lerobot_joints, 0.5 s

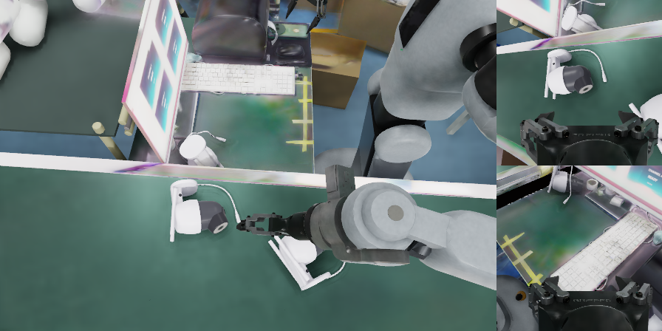R joints -140 29 87 131 36 -34 -41, 302 -309 213, 45 42 -79, 74 -67 6, 91. L joints 151 -23 -114 -125 -8 16 56, 393 412 294, 56 -16 -81, -83 -11 -55, 102. Camera 399 600 947, 3 -46 -89, -100 -7 0
{"right_j1.pos": -139.6, "right_j2.pos": 29.1, "right_j3.pos": 87.5, "right_j4.pos": 131.0, "right_j5.pos": 36.4, "right_j6.pos": -33.7, "right_j7.pos": -41.0, "right_grip.pos": 89, "left_j1.pos": 150.7, "left_j2.pos": -22.8, "left_j3.pos": -113.8, "left_j4.pos": -124.8, "left_j5.pos": -7.8, "left_j6.pos": 15.9, "left_j7.pos": 56.0, "left_grip.pos": 100}

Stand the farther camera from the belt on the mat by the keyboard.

{"right_j1.pos": -144.6, "right_j2.pos": 22.2, "right_j3.pos": 93.2, "right_j4.pos": 129.2, "right_j5.pos": 36.4, "right_j6.pos": -33.8, "right_j7.pos": -44.7, "right_grip.pos": 80, "left_j1.pos": 153.1, "left_j2.pos": -15.8, "left_j3.pos": -114.5, "left_j4.pos": -125.5, "left_j5.pos": 2.7, "left_j6.pos": 13.6, "left_j7.pos": 57.8, "left_grip.pos": 100}
